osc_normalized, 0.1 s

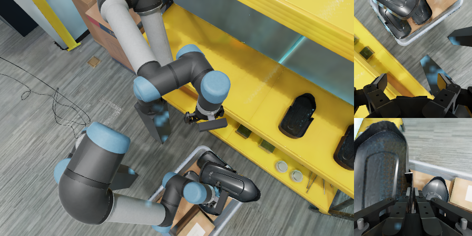R 588 67 91, 45 23 -86, 20 -97 -16, 5. L 326 243 357, 1 -2 -100, -67 -74 1, 85. Camera 382 0 1082, -19 25 -95, 80 60 0

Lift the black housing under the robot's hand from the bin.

[0.045, 0.110, 0.074, 0.005, 0.003, 0.040, 0.99, 0.000, 0.000, 0.000, 0.000, 0.000, 0.000, -1.00]
